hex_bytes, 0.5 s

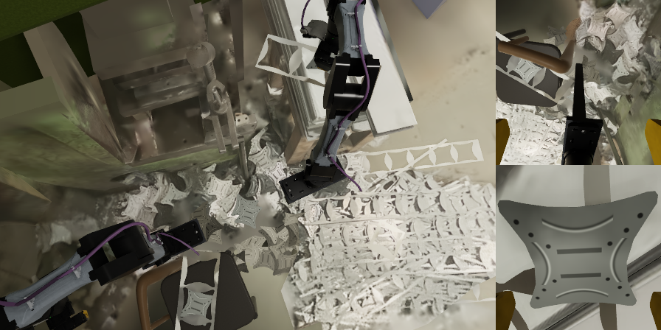R 267 934 562, 14 99 2, 49 -8 87, 92. L -448 889 -155, 1 100 1, -52 0 86, 93. Camera 1759, 0 98 21, 100 0 0

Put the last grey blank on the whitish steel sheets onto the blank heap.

8047F580780A7F47F4012800800800800800800000
